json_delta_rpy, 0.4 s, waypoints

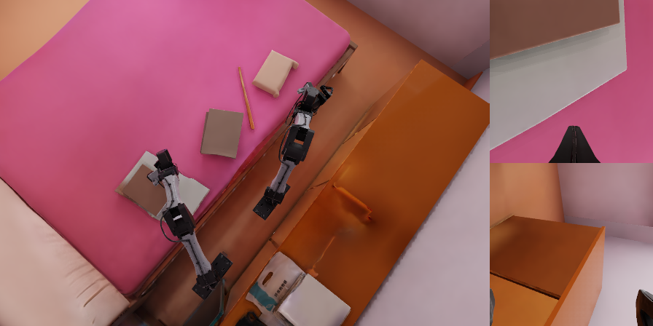R 103 -801 436, -21 -87 -44, -10 -42 90, 98. L 562 -18 300, 57 9 -82, 82 -12 56, 0. Camera 56 -87 1728, 12 -15 -98, -79 -62 0

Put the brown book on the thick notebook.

{"right": {"position": {"x": 0.1, "y": -0.1, "z": 0.1}, "grip": 1.00}, "left": {"position": {"x": -4.7, "y": 24.2, "z": -21.1}, "rotation": {"roll": 4.2, "pitch": 2.7, "yaw": 5.1}}}
